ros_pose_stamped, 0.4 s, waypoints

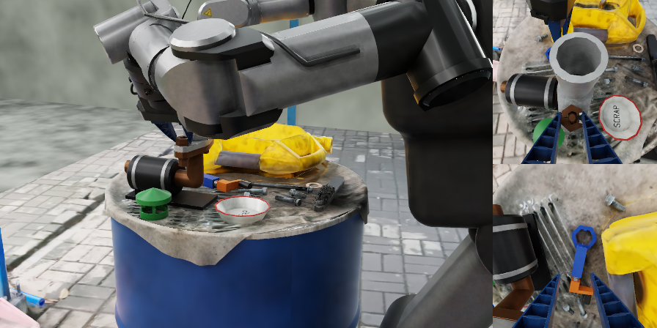R 528 -108 99, 8 12 -99, -7 -99 -12, 41. L 470 62 152, 14 -62 -77, -98 -21 0, 26. Camera -121 973 430, 42 -86 -29, -90 -44 0
right_pose: {position: {x: 0.5277, y: -0.1081, z: 0.0989}, orientation: {x: -0.997, y: 0.036, z: -0.040, w: 0.060}}
right_gripper: {position: 0.0413}
left_pose: {position: {x: 0.4699, y: 0.0620, z: 0.1517}, orientation: {x: 0.732, y: -0.590, z: 0.266, w: 0.213}}
left_gripper: {position: 0.0261}

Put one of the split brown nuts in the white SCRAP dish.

right_pose: {position: {x: 0.5245, y: -0.1074, z: 0.1464}, orientation: {x: -0.970, y: -0.203, z: -0.042, w: 0.127}}
right_gripper: {position: 0.0422}
left_pose: {position: {x: 0.4695, y: 0.0614, z: 0.1533}, orientation: {x: 0.730, y: -0.593, z: 0.265, w: 0.213}}
left_gripper: {position: 0.0187}
